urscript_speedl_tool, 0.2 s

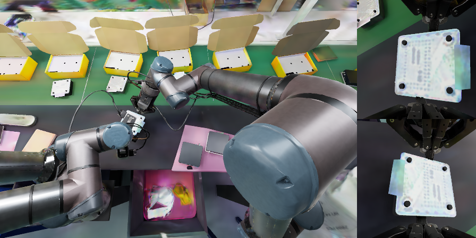R -200 680 322, -47 85 -22, -86 -39 34, 0. L -259 677 213, -29 91 30, 85 39 -34, 0. Camera 750, 0 92 39, 100 0 0

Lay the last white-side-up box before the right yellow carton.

speedl(in_tool([-0.024, -0.027, -0.024, -0.02, -0.03, 0.04]), a=5) # right
rq_move(255) # right
speedl(in_tool([0.031, 0.019, -0.003, 0.00, 0.05, 0.05]), a=5) # left
rq_move(255) # left
